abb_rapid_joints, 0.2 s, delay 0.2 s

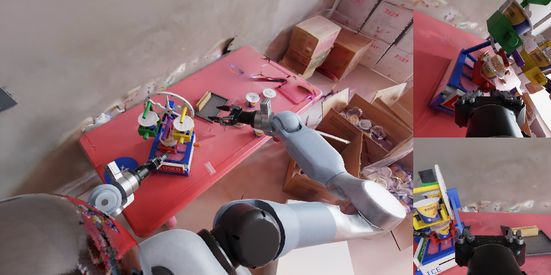R joints -113 32 76 97 66 -9 -40, 438 -479 174, 85 43 -30, 40 -90 -16, 73. L joints 17 -65 39 -105 -101 19 -24, 423 -228 102, 32 -86 -40, -49 -51 71, 16. Camera -22 -100 883, 44 -33 -83, -59 -81 0
T_ROB_R: MoveAbsJ [-112.6,32.0,76.5,97.4,66.2,-8.5,-40.2], vmax, fine, tool0;
T_ROB_R: g_MoveTo 72.6;
T_ROB_L: MoveAbsJ [16.8,-64.7,39.5,-105.1,-100.7,18.5,-23.8], vmax, fine, tool0;
T_ROB_L: g_MoveTo 16.0;

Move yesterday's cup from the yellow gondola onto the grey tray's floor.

T_ROB_R: MoveAbsJ [-111.1,43.1,79.3,111.1,58.7,-0.8,-52.7], vmax, fine, tool0;
T_ROB_R: g_MoveTo 73.6;
T_ROB_L: MoveAbsJ [16.8,-64.6,39.5,-105.2,-101.0,18.8,-23.6], vmax, fine, tool0;
T_ROB_L: g_MoveTo 0.0;
